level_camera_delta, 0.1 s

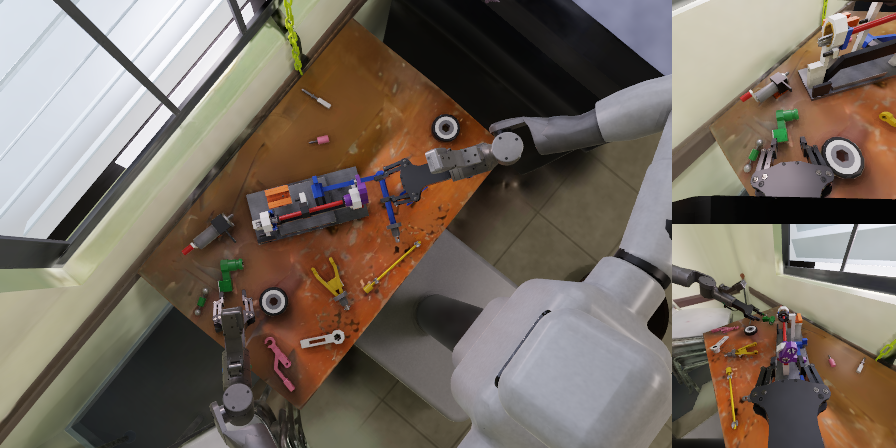R 109 1167 149, -92 28 -26, -27 1 96, 39. L -218 1290 -79, -15 58 80, 99 12 10, 42. Camera 1330, 1 100 7, 100 -1 0

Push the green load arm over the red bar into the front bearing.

R500500500500500500501 L491499498500499495501
